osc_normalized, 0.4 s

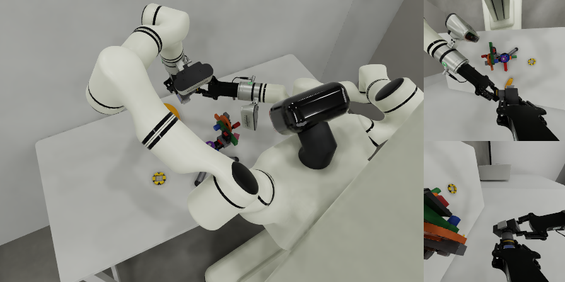R 439 53 327, 70 70 -16, 6 16 98, 35. L 437 111 359, 29 -18 -94, 0 98 -19, 35. Camera -176 348 1035, 48 -27 -83, -49 -87 0

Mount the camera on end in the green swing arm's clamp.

[0.006, 0.008, 0.014, -0.011, 0.314, -0.048, 0.99, -0.002, 0.004, -0.002, 0.000, -0.001, -0.004, 1.00]
